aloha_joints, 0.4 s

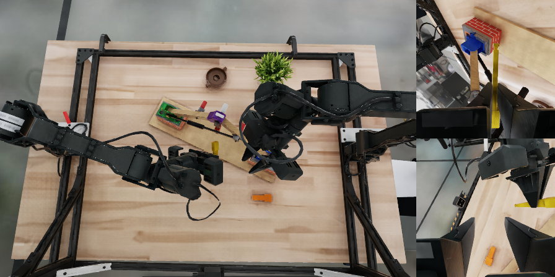R joints -3 87 84 -50 -35 -5, -81 -85 276, -55 52 -66, 83 37 -41, 34. L joints -17 100 74 -19 -32 96, -52 -1 179, 33 -72 -61, 32 69 -65, 5. Camera -170 12 913, 23 1 -97, 2 -100 0
[-0.304, 1.748, 1.285, -0.336, -0.557, 1.677, 0.06, -0.044, 1.524, 1.464, -0.873, -0.617, -0.079, 0.43]

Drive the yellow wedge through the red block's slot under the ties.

[-0.405, 1.796, 1.448, -0.104, -0.803, 2.050, 0.00, -0.266, 1.682, 1.747, -1.058, -1.033, -0.189, 0.42]
